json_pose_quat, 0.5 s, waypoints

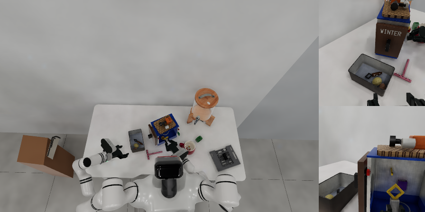R 363 -24 102, 80 48 -34, 52 -85 1, 16. L 285 268 160, 42 -49 -77, -76 -66 0, 62. Camera -93 44 1396, 50 -1 -87, -3 -100 0
{"right": {"position": [0.363, -0.024, 0.102], "rotation": [0.150, -0.789, -0.224, -0.553], "gripper": 0.016}, "left": {"position": [0.285, 0.268, 0.160], "rotation": [0.143, 0.855, -0.390, 0.310], "gripper": 0.062}}

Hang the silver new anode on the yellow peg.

{"right": {"position": [0.402, -0.005, 0.104], "rotation": [0.154, -0.788, -0.216, -0.556], "gripper": 0.000}}
